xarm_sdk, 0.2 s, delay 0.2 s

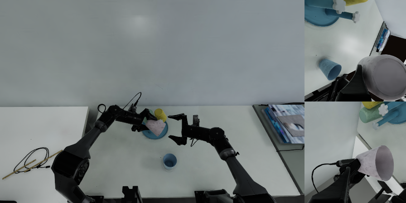R 292 -114 271, 49 77 -40, -60 -3 -80, 99. L 329 -16 252, 10 -81 -58, 29 -54 79, 63. Camera -100 -2 940, 64 -3 -77, -3 -100 1
right.set_servo_cartesian([291.9, -113.6, 270.7, -116.3, 26.4, -44.9])
right.set_gripper_position(844)
left.set_servo_cartesian([329.1, -15.6, 251.7, 126.2, 10.2, 14.6])
left.set_gripper_position(538)

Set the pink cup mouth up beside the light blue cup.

right.set_servo_cartesian([294.7, -114.0, 275.4, -114.6, 29.5, -45.8])
right.set_gripper_position(850)
left.set_servo_cartesian([321.5, -6.8, 262.8, 120.3, 20.5, 20.9])
left.set_gripper_position(258)
